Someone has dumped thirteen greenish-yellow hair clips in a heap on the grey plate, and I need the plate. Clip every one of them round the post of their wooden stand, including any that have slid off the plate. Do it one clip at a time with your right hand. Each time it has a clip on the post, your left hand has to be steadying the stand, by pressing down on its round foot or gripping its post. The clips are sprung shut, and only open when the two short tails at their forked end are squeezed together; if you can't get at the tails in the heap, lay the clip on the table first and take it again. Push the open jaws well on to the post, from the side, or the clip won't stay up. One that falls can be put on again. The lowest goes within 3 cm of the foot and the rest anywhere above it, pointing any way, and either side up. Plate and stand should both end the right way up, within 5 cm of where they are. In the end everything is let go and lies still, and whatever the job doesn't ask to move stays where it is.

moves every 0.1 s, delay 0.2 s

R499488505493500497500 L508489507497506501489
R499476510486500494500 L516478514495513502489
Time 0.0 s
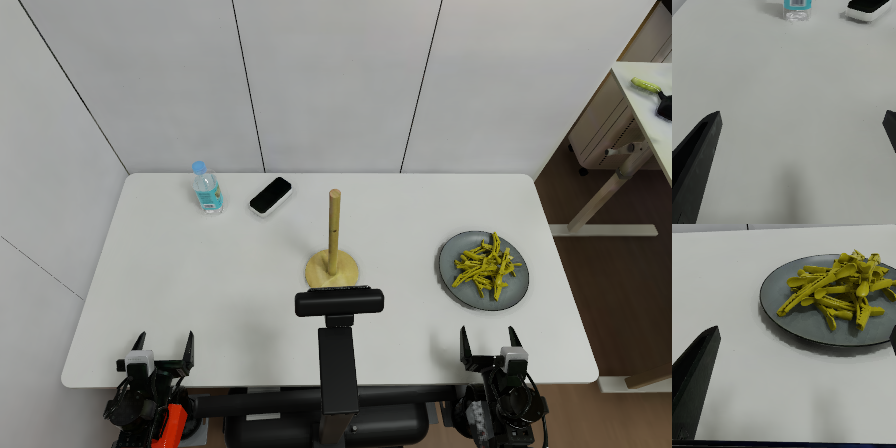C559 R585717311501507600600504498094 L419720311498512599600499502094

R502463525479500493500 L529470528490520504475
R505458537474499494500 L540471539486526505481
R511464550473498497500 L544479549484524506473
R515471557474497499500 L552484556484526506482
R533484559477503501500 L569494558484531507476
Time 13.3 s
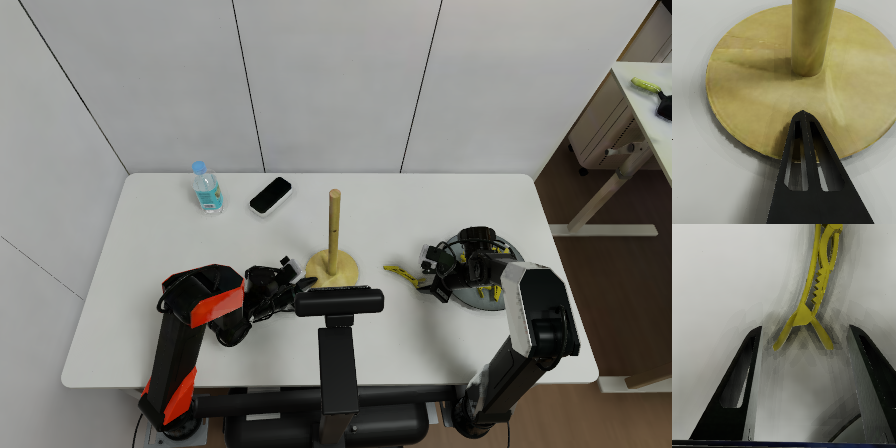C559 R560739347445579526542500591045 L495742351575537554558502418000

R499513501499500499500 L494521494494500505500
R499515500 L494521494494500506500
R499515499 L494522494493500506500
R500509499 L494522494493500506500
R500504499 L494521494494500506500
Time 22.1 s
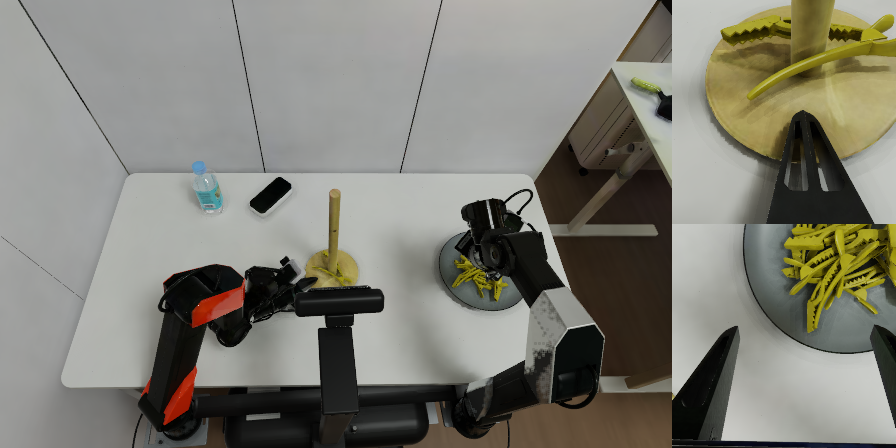C559 R590705348524588541565517426074 L495742351576536554558502418000

R537485505498525502500 L494522494493500506500
R527489504498518501500 L493522494493500506500
R514494502499509501500 L493522494493500506500
R507497502500503500500 L494521494493500506500
L494521493493500506500
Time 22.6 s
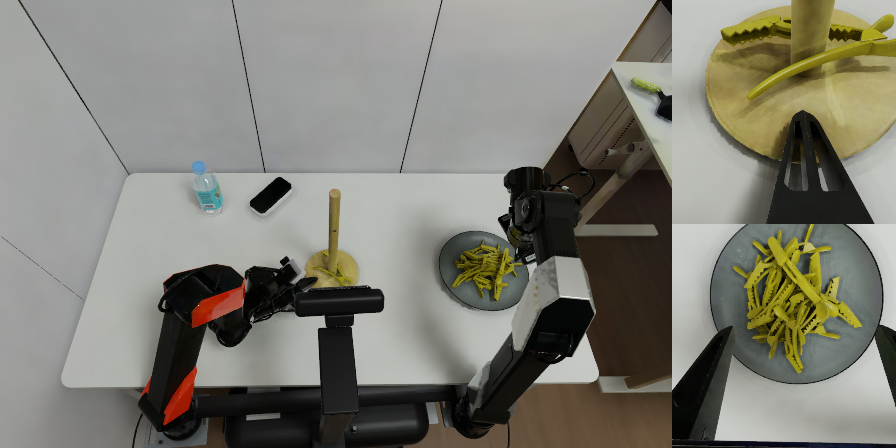C559 R606698351534591525532514406078 L495742351576536554558502418000

L494521493493500506500
L494521494494500506500
L493521494494500506500
L493521494493500506500
L493521494493500506500
L494521493493500506500
L494521493494500506500
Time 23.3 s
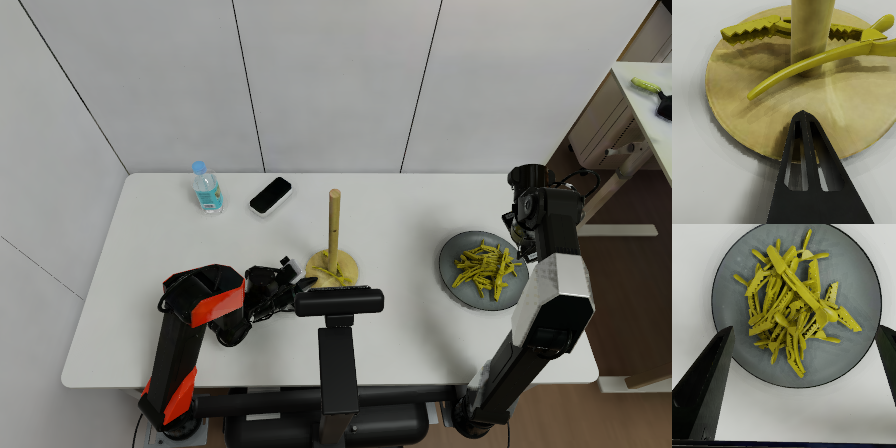C559 R607698351534591525532514406078 L495742351576537554558502418000

L494521494494500506500
R497513502496500501495 L493521494494500506500
R494526504491500502495 L493521494493500506500
R490544508484499503484 L493521494493500506500
R488554510481499504487 L494521494494500506500
R489552509481499504484 L494521493494500506500
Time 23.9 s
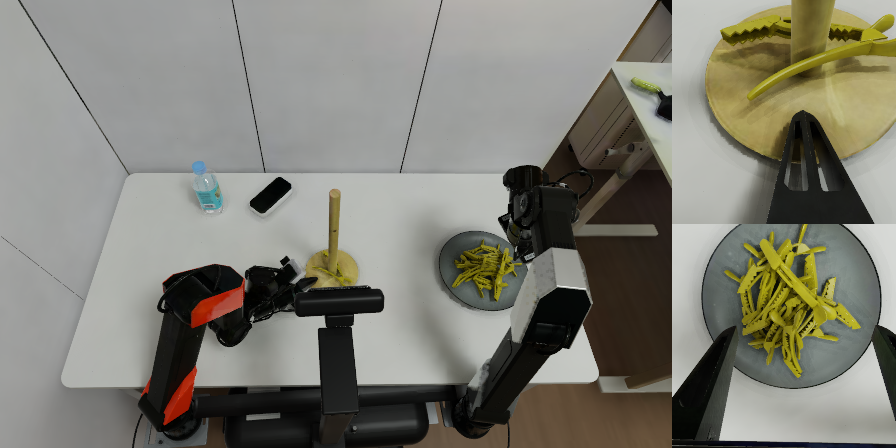C559 R605706352532593517532506405068 L495742351575537554558502418000

R490545508484499503491 L494521493494500505500
R492532506488499502491 L493521494494500505500
R493524504491499502495 L493522494493500506500
R496512502496500501500 L493522494493500506500
R498504501 L494522493493500506500
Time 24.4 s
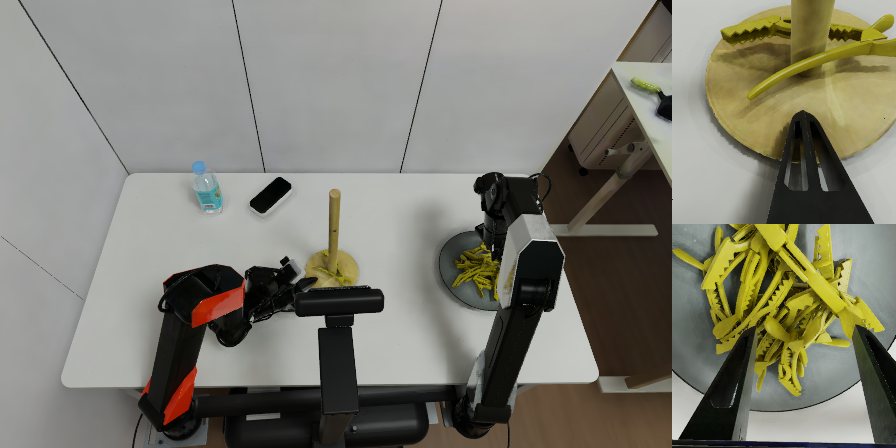C559 R602725355528596493533484407049 L495742351576536554558502418000

L494522493493500506500
L494522493493500506500
L493522494494500506500
L493522494493500506500
L493522494493500506500
L494522493493500506500
L494522493493500506500
L494522493493500506500
R498505500497493501500 L493522494493500506500
R497509499494486501500 L493522494493500506500
R497514499495490501500 L494522494493500506500
R499517500497496500500 L494522493493500506500
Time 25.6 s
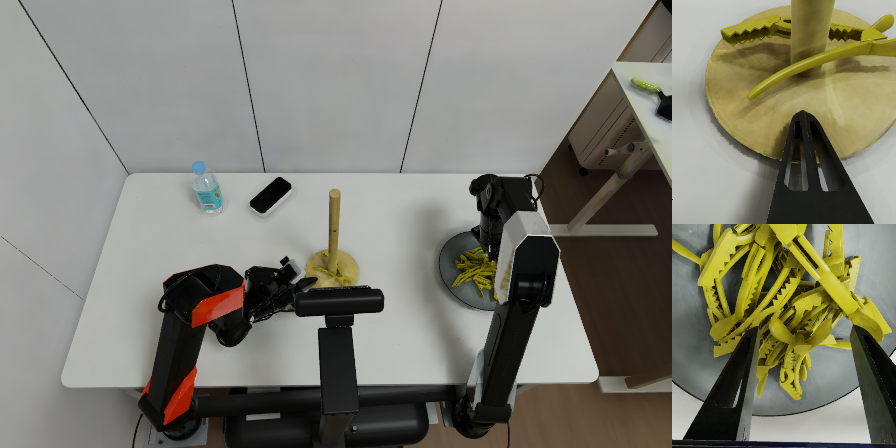C559 R601726355528596493538482409049 L495742351576536554558502418000

R500512499 L494522493494500506500
R500506499 L494521494494500506500
R500501500500499500460 L493521494493500506500
R500500500500499500460 L493521494493500506500
R500501500500500500464 L494521494493500506500
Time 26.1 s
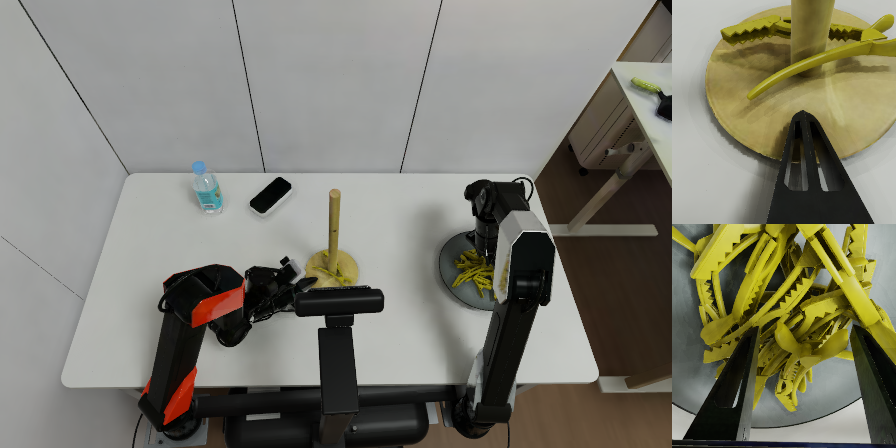C559 R600731355528596491544479412036 L495742351576536554558502418000

R501500500500500500480 L494521493493500506500
R501500500500500500480 L494521494494500506500
R501500500500500500480 L493521494494500506500
L493521494494500506500
L493521494493500506500
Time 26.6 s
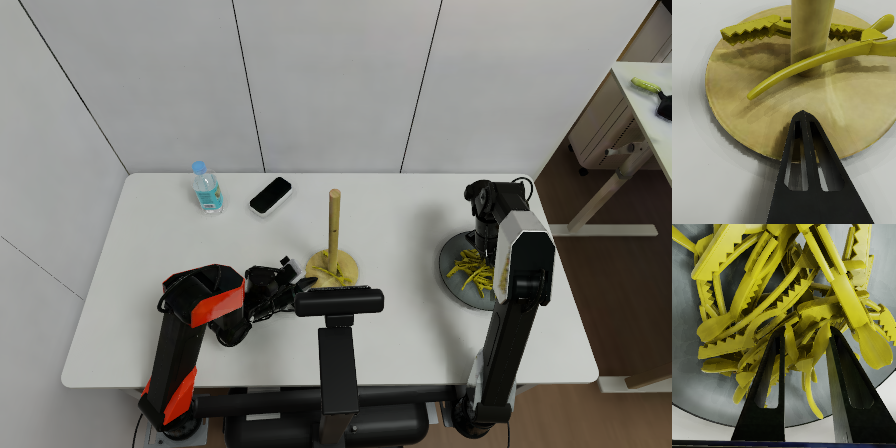C559 R600731355528596491544479413020 L495742351575537554558502418000

L494521494493500506500
L494521494493500506500
L494521493494500506500
L494521493494500505500
L493521494494500505500
L493521494494500506500
L494521494493500506500
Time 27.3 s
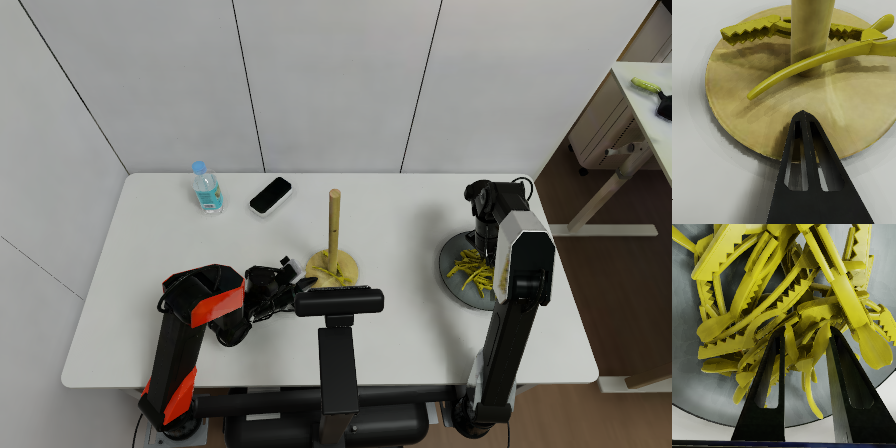C559 R600731355528596491544479413020 L495742351576537554558502418000

L494521494493500506500
R500487500 L494521494494500506500
R500473500 L494521494494500506500
R484469503501501502490 L494521494493500506500
R469474506502503505490 L493521494493500506500
